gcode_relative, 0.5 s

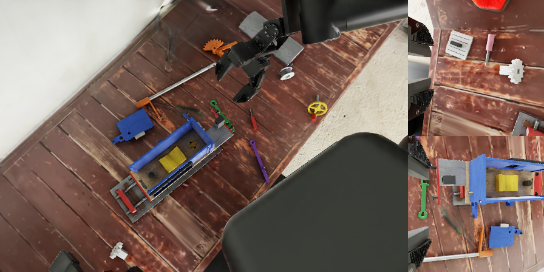R 363 -263 206, 19 50 -85, 97 -22 9, 70. L 190 321 165, -26 -4 -97, 14 -99 0, 32. Camera 180 48 953, 18 -20 -96, -75 -66 0

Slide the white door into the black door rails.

T2 G91 G1 X-12.4 Y24.5 Z-40.0 A0.5 B0.0 C-10.1 S32.6
